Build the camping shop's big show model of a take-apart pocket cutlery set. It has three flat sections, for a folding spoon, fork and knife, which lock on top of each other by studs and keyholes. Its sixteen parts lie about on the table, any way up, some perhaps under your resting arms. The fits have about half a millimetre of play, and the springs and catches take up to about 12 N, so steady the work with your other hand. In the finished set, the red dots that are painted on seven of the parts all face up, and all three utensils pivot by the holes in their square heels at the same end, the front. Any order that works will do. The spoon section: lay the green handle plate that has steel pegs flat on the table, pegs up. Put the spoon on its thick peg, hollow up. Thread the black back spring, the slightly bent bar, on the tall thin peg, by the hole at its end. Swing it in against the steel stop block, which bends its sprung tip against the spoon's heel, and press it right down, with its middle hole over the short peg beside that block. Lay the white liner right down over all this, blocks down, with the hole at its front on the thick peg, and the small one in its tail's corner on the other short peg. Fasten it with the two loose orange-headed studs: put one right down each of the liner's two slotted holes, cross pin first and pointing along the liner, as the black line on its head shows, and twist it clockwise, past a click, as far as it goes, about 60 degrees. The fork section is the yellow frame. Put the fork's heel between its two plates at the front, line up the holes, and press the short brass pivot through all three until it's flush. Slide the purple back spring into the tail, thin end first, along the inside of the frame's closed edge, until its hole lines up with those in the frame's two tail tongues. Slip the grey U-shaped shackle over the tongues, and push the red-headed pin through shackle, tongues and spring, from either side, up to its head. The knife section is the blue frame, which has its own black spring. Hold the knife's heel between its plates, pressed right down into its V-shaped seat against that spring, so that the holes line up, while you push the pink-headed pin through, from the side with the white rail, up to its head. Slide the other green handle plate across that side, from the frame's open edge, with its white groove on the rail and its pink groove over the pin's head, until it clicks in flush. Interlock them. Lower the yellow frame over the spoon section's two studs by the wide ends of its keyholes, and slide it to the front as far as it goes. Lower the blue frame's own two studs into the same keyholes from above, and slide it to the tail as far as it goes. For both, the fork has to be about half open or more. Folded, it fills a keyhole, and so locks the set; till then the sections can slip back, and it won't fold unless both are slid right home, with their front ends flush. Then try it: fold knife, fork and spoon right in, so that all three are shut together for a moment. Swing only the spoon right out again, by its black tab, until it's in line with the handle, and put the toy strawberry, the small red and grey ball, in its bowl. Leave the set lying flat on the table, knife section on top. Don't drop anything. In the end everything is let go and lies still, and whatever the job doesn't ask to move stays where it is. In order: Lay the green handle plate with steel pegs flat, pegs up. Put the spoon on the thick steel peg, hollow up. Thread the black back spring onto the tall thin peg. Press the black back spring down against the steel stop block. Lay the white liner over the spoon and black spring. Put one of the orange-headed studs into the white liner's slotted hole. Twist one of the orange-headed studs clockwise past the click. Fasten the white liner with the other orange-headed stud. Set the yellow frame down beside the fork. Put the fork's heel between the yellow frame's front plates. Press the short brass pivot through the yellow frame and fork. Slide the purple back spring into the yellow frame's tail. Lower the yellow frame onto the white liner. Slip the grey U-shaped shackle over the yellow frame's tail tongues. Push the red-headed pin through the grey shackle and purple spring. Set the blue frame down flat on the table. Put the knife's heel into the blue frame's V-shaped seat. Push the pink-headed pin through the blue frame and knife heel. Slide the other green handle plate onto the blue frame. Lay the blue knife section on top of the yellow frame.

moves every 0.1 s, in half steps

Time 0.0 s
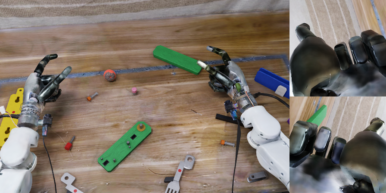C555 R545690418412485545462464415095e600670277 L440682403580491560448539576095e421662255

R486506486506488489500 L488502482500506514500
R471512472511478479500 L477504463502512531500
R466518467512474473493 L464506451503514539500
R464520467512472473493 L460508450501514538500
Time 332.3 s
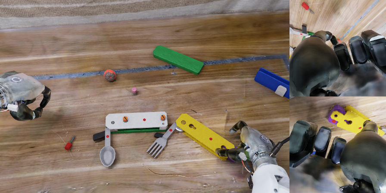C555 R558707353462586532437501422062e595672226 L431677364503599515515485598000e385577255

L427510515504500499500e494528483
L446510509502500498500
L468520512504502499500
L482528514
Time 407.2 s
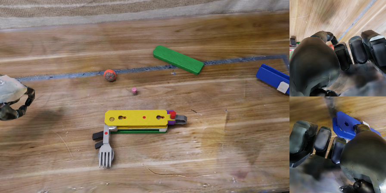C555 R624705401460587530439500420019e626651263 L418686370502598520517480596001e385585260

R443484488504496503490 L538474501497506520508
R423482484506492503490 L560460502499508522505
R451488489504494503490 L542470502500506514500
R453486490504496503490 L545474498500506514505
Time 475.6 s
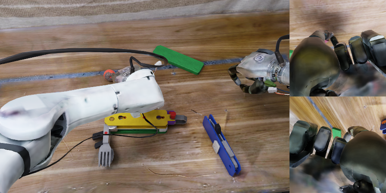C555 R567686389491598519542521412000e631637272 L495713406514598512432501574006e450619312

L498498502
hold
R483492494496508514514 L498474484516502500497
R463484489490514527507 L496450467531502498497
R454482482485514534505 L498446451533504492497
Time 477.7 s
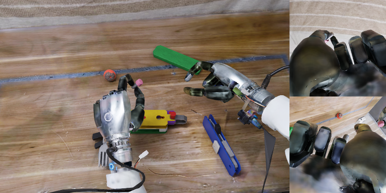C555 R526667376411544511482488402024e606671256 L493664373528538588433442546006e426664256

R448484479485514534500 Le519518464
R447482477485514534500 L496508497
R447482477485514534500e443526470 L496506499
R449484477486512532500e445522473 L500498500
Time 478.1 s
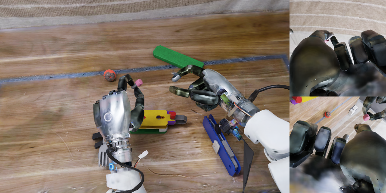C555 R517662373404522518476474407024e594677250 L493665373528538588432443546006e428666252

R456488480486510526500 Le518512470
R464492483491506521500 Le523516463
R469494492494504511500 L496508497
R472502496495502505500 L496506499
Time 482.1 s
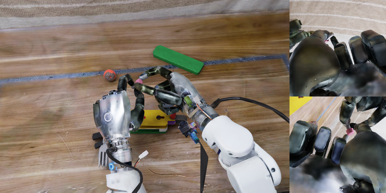C555 R496661373403507523476461411024e577682253 L493665372528538588432443546006e435670243

R492502501498500500474
R498502502500502500474
R500500500500500500489
R500500500500500500489
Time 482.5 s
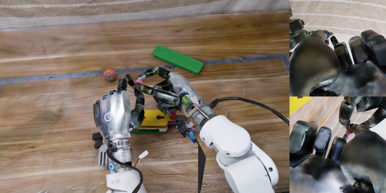C555 R496661374403508523476460411013e576682253 L493665372528538588432443546006e435670243

R500500500500500500489
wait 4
L500500500500500500518
L500500500500500500518
L500500500500500500512
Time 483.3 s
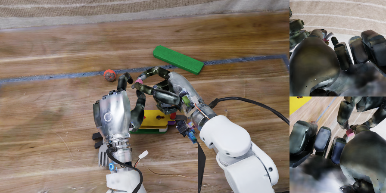C555 R495661374403507523476460411013e576682253 L493665372528538588432443546018e435670243

hold
hold
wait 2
L496492485
L492486473
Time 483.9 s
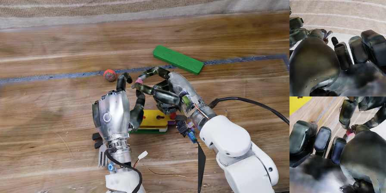C555 R496661374403508523476460411013e576682253 L492664372528538588432443546019e434670242

L490488466
L495498477
L496500481e504502470
L498496484e506502469
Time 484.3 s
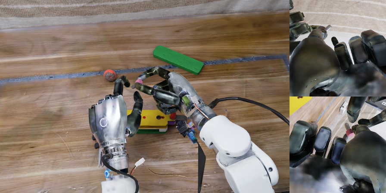C555 R496661374403508523476460411013e576682253 L491662367528538588433442546019e432669238

L494498483
L494496483
L494496485
L494496485
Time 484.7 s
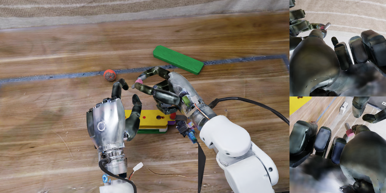C555 R496661374403508523476460411013e576682253 L490661364528538588432443546019e432669234

L496496487
L497498492
L499502496e504500486
Le506502489
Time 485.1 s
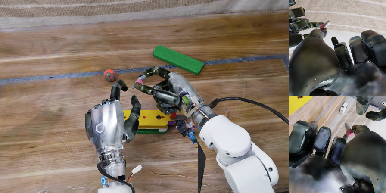C555 R496661374403508523476460411013e576682253 L490660363528538588432443546019e432669233

hold
hold
hold
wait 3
L471500502493506507500
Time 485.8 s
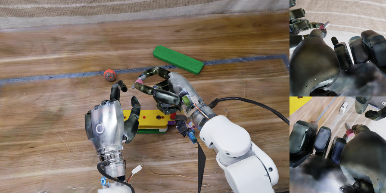C555 R496661374403508523476460411013e576682253 L490660363528538588432443546019e432669232

L441502506486512514500
L434494507490510515500
R501508496507494491490 L433494505490510517500
R501516492515486482490 L431502505485514518500
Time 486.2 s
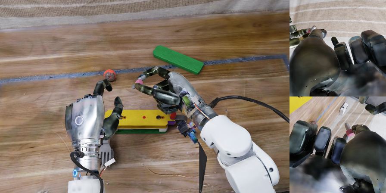C555 R495662373403510521477465409013e579681254 L478662364531551580443443559019e415660231

R501520492513488481490 L435498506490512517500
R501520496513488481490 L434500507491510519500
R499518494515486480490 L431510505487512519500
R499518494513488481490 L435508506487510519500
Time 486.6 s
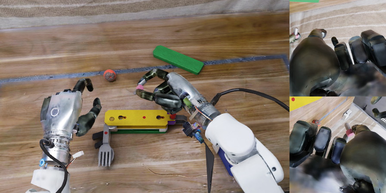C555 R496665372403522514481476405013e588679257 L465664365531561572454443568019e401647230

R499518492513488481490 L434508507489512519500
R497518492515484480490 L435516506487514519500
R499518494515486482490 L430518509487510519500
R499518494515488482490 L432518509487510519500
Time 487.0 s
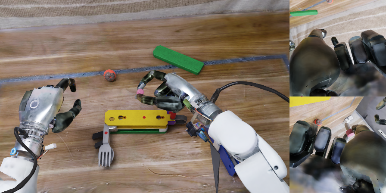C555 R496668370406533508487488402013e596676260 L454668366531571564466445577019e391632230

R499522492515486480490 L430522507485512520500
R499518494513486481490 L432520507487510519500e485454492
R499518494513488481490 L432522509487510519500e493474489
R499518492515486482490 L429530507486510516500
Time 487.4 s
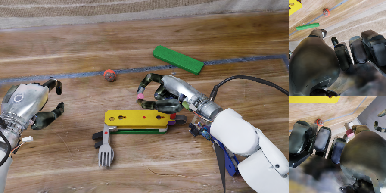C555 R496671369410543504494498400013e601673263 L444672367528579555478449583019e388623230

R499518492515486482490 L430528509488510517500
R501520494515488482490 L432528509488510517500e497492506
R499520492515486480490 L432534509486510516500e501510506
R499520492513486481490 L433526515490508515500
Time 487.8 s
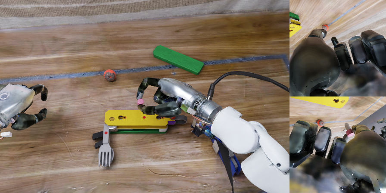C555 R496675367417556501505509401013e607669266 L430680368522588543492457590019e387621232

R499518494513486481490 L435526516490510515500
R499520492515486480490 L436534514488510515500e505522525
R499518492515488482490 L436534514488508515500e509534523
R499522490515484478490 L464512513495504505500
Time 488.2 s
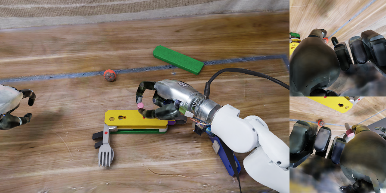C555 R496679366425566500516518403013e611665270 L419687369515593534502465594019e387624235

R499526490520482474490 L489494511
R501526492522480473490 L499494506e509524495
R500528488520480472490 Le511530493
R500528488520480470490 L502496502
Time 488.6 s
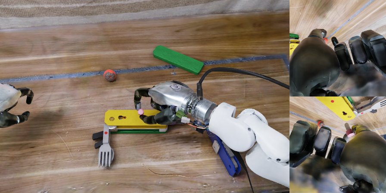C555 R496684364439580502533528410013e615660275 L418687370515593534503465594019e389627236

R500528488520480470490 L500496502
R500528488520480472490
R500528488520480472490 Le507518495
R500528486520480472490 Le509520495
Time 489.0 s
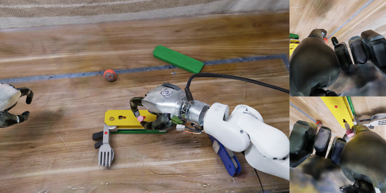C555 R496689362456589508551532420013e616656281 L418687370515593534503465594019e389629235

R500526488522480473490 L502496502
R500526486522480473490
R498526486520480470490
R500526486520480470490
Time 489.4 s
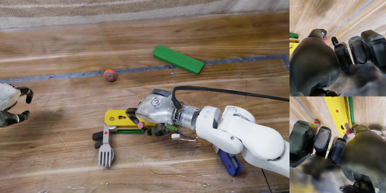C555 R496694360473595517567532433013e616653285 L418686370516592535503465593019e390630235

R500524486520480472490
R500528484520480472490 Le504512497
R500528484520480472490 Le506512497
R498528484520480472490
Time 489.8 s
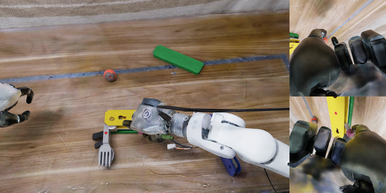C555 R497699357489595529581526447013e615652289 L418686370516592535503464593019e391632235

R498526486520480472490
R496524483520480472490
R498524484520480472490
R496526483520478472490
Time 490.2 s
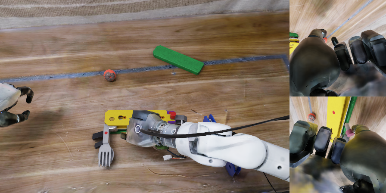C555 R497704355502591542591515462013e612652292 L418686370516592535503464593019e391632235

R498528486520480472490
R498528486517482476490
R498528486515484480490
R499530490508490487490
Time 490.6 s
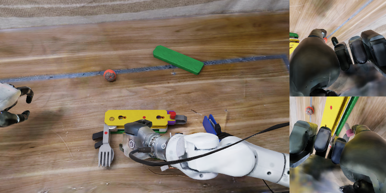C555 R496709353510584554596505474013e610654295 L418686370516592535503464593019e391632235

R499528494503496492490
R502526498
R502522498500498498490
R502522498500498498490
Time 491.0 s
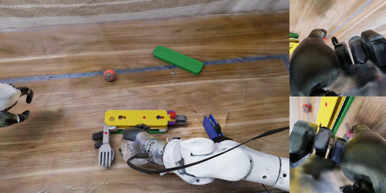C555 R496713353511583555597503476013e608655294 L418686370516592535503464593019e391632235

R504520499
R503522496501498496490
R503520496
R500514498
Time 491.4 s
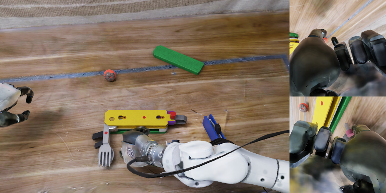C555 R496716352512582556597502477013e608656294 L418686370516592535503464593019e391632235

R502508498
hold
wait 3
R502508500
R504514503
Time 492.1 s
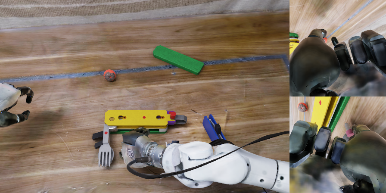C555 R496717352512582556597502477013e608656294 L418686370516592535503464593019e391632235

R504518501
R504518501
R502512500500500500516
R502506500500500500516
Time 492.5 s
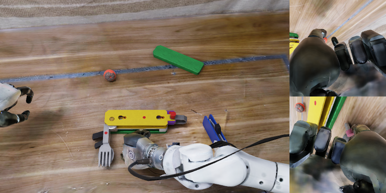C555 R497720353512582556597502477017e608656293 L418686370516592535503464593019e391632235

R500500500500500500512
hold
R502504498
R502504498
R502504498
R502468498
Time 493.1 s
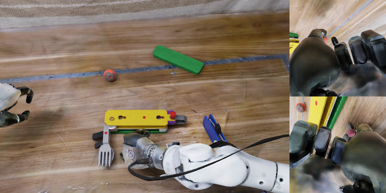C555 R497719352512582556597501477024e608656293 L418686370516592535503464593019e391632235

R502434498
R497440508
R496470512
R502496502
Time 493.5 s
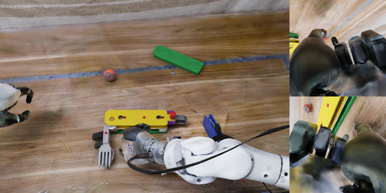C555 R497711352512582556597502477024e610653295 L418686370516592535503464593019e391632235

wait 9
R523484511497506504500 L517500496503508506500
R545470524493514509500 L533500492505518511500
R554460533494518511500 L546496490507524511500
R550460533494518511500 L543494494507524511500
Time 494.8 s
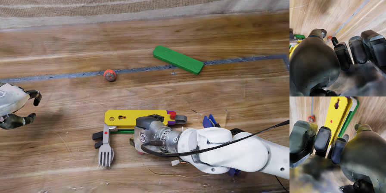C555 R505706357512585551595505468024e616648293 L424687369513592536516462591019e390631236

R553462529494518513500 L543494494507522511500
R554462531494516513500 L541494495507522511500
R554466531494516511500 L545494494507524511500
R556468534494518511500 L545494494509524511500e504508517
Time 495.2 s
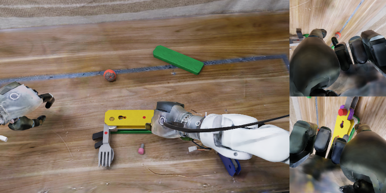C555 R516699362510589545589511457024e623639289 L432687367511592537533461586019e390630239

R556470534492518511500 L543496496509522511500e504510515
R558474534492520513500 L547496496507522509500
R562474538494520513500 L547494494507524509500
R564478535492520511500 L547496494507524509500
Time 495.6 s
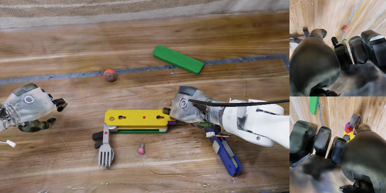C555 R528694368508592538582516445024e629630285 L440688365510591540549461578019e390631242

R562478534492520511500e518472472 L547498494507522511500
R563478539494520513500e516478470 L549500494509524511500
R564480537494520513500 L547500494509524509500
R567480539492520511500 L547502494507522509505
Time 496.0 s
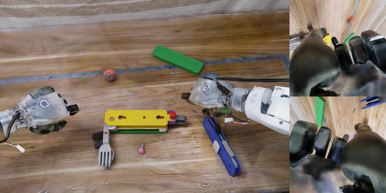C555 R538690374504594533573520435024e632624280 L446689364509590542562462569019e391632246

R568482537492520511500 L549502494507524511505
R565484539492520511500e507498477 L549502492507524511500
R566490537492520511500e503524474 L549502494507524509500
R570492537492522515500 L549504492507524509500
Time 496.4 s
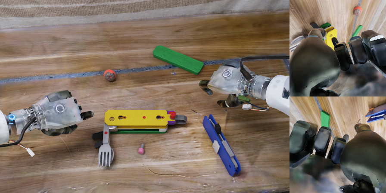C555 R551687381499597526561521424024e634622276 L455692362508589544576466555023e392633251

R569490539494522513500 L549502494507524509500
R570496537492520511500e498536484 L549502494507524511500
R570500535490520513500e494554485 L551502493509524511500
R568500537492520513500 L549502492507524509500
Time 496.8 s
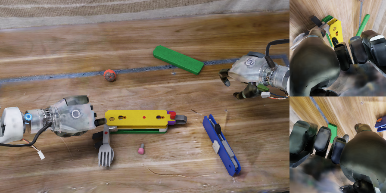C555 R564686387493598520548521415024e633627274 L463694360507588547587471541023e394635257

R541496526497512508500 L556506489507528511500
R515500508e491538495 L564510490510532513500
Re489546492 L572514487510534515500
L575516486508536515500
